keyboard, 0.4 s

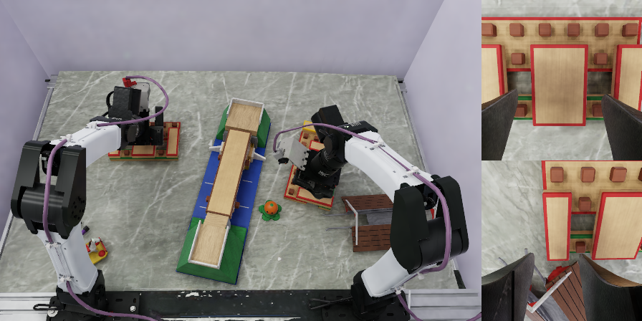R 223 889 471, -23 97 11, 29 -4 95, 46. L -245 912 636, 1 76 65, 100 -1 0, 86. Camera 974, 3 85 52, 100 -3 0

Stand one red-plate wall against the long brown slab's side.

L> a1 f18 w7
